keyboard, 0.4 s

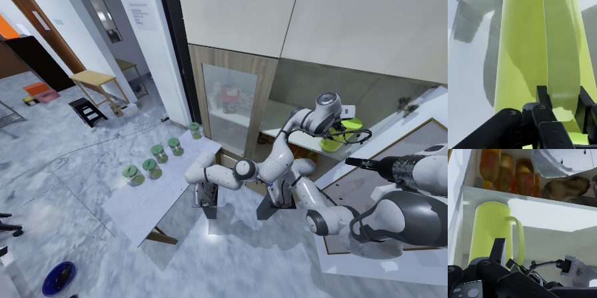R 522 443 280, 18 76 62, -96 0 28, 89. L 659 545 599, 68 70 24, -34 1 94, 26. Camera 1104, -1 78 63, 100 1 0

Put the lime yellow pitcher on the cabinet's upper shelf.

L> a1 i1 q1 j1 z32
